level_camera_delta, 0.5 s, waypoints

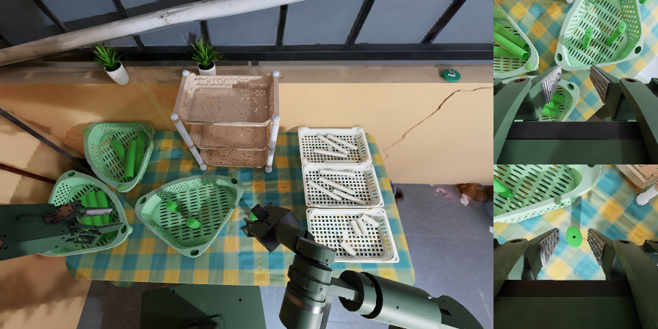R -3 639 116, -28 91 32, 76 1 65, 47. L -388 529 90, 26 93 26, 71 0 -70, 49. Base. Camera 700, -3 91 42, 100 4 0

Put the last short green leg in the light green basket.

R501500501500500500496 L494498497500500500501 B500500500
